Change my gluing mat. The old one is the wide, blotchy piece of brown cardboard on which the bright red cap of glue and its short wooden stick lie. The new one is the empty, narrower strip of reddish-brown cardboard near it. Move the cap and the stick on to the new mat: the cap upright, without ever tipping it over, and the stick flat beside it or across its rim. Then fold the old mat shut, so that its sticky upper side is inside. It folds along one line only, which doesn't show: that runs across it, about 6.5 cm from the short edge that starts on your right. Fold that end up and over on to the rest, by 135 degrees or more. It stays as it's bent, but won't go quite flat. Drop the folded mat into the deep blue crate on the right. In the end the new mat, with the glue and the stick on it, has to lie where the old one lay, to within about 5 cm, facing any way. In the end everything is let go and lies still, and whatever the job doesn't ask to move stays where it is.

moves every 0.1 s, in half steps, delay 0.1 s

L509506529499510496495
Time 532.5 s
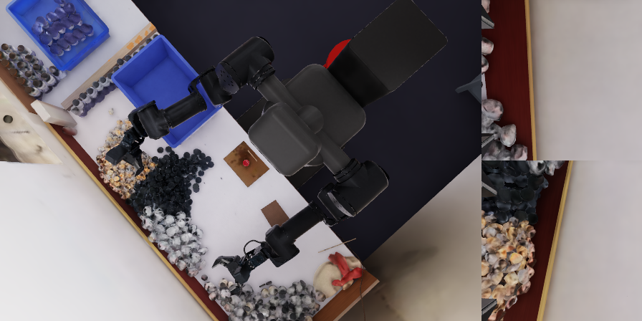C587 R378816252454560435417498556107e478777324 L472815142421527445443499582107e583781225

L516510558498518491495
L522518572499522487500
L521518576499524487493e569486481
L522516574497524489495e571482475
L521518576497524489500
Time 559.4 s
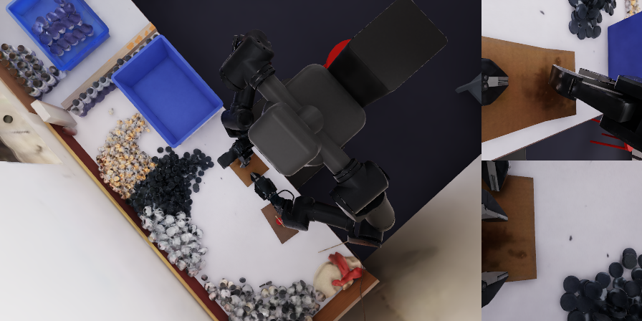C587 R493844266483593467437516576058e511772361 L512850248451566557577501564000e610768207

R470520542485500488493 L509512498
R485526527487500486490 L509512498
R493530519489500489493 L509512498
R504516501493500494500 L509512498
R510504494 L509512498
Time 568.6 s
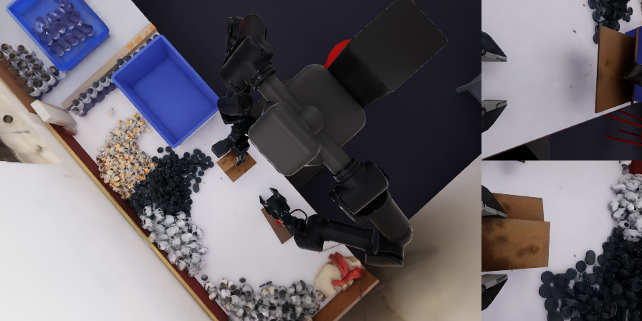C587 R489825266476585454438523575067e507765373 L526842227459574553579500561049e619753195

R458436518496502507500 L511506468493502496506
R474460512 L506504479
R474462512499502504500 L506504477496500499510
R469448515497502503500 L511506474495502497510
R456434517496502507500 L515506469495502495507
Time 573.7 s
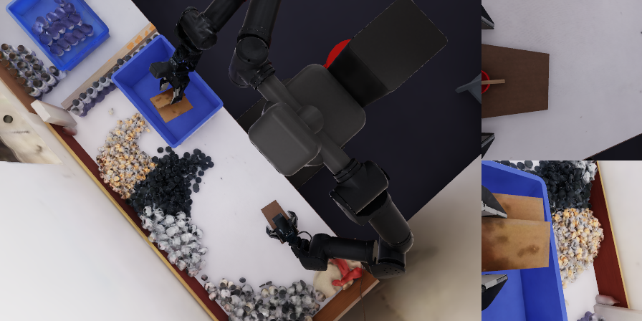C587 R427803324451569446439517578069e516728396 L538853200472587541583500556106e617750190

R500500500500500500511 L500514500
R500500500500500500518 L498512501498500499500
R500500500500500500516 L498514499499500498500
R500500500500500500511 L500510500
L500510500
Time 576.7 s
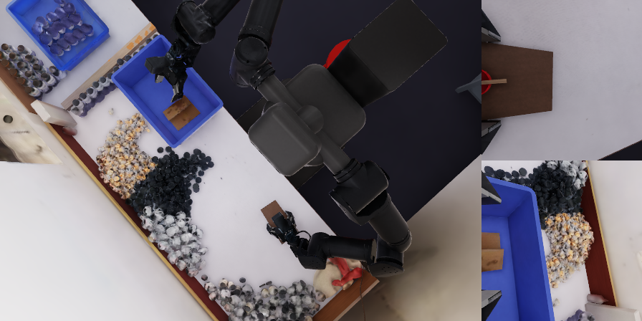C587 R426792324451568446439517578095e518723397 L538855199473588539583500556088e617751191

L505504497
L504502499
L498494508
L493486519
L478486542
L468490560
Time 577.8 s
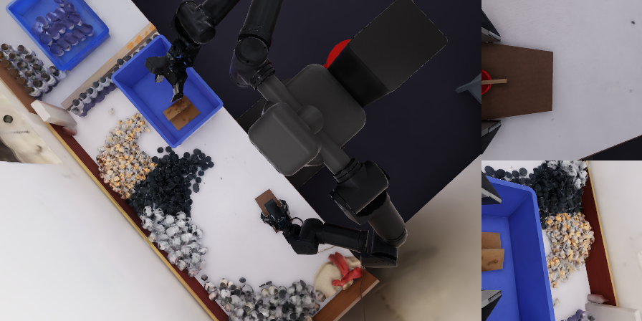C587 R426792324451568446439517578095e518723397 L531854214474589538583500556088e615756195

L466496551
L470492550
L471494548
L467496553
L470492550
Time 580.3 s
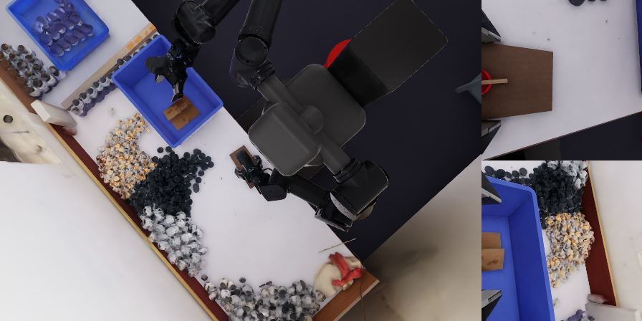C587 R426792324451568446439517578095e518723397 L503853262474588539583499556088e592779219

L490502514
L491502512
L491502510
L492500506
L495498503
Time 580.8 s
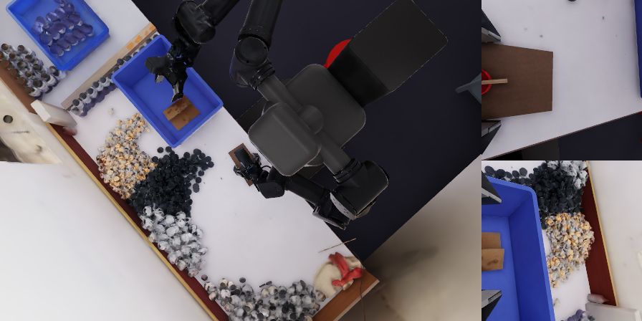C587 R426792324451568446439517578095e518723397 L502854265474588539583499556088e590780220

L496498499
L496498499
L496498499
L496498499
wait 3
L500500500499500502514
L502500501500500500511
L503498505500500500514
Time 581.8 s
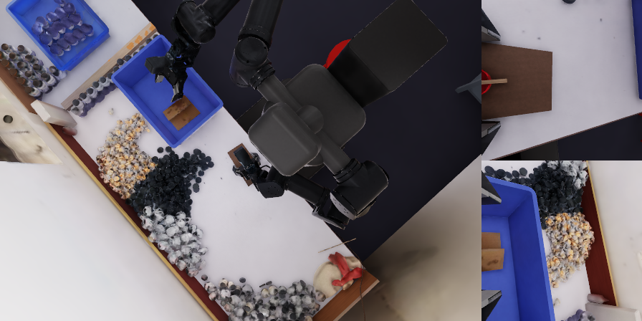C587 R426792324451568446439517578095e518723397 L501854265473588539583500556093e590780220

L500496506500498500507
L504466499
L508438494
L519424474
L528424458
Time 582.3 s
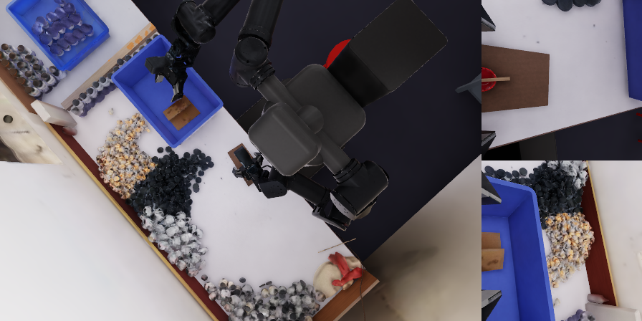C587 R426792324451568446439517578095e518723397 L503844264474588539583500556104e592779218

L517456467
L502484486
hold
hold
hold
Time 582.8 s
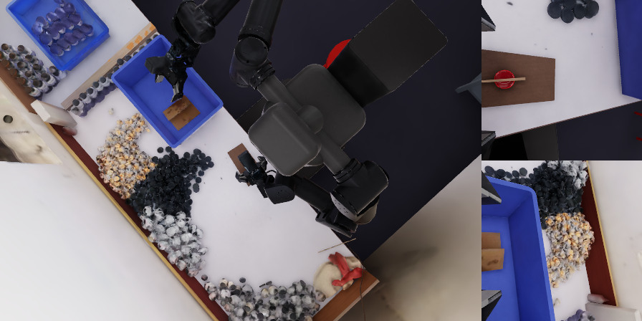C587 R426792324451568446439517578095e518723397 L505839260473588539583500556104e595777214

hold
hold
hold
hold
hold
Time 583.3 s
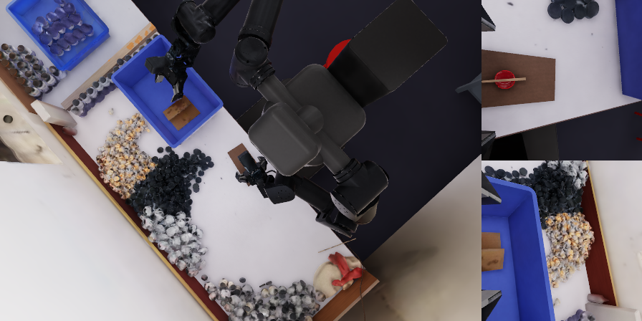C587 R426792324451568446439517578095e518723397 L505839259473588539583500556104e595777214

hold
hold
hold
hold
hold
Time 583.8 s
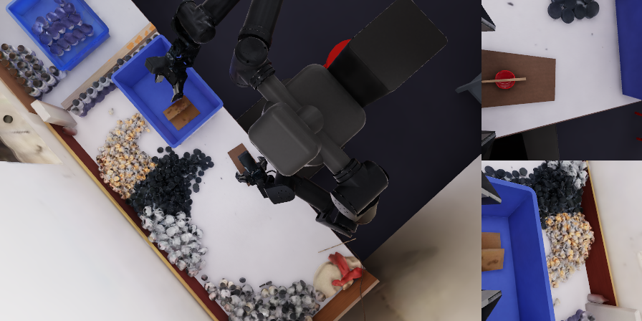C587 R426792324451568446439517578095e518723397 L505839259473588539583500557104e595777214

done
